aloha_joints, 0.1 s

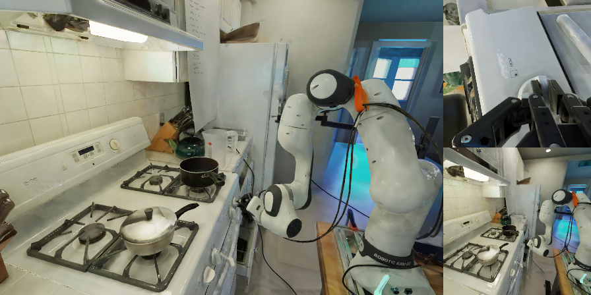R joints -37 34 20 -148 -154 102 83, 488 -226 -67, 69 -66 -31, -19 24 -95, 11. Camera 322 636 520, 28 -90 -33, -95 -31 4
[-0.647, 0.597, 0.355, -2.576, -2.687, 1.783, 1.452, 0.13]

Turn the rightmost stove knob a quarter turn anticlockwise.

[-0.492, 0.711, 0.221, -2.567, -2.744, 1.532, 1.362, 0.01]
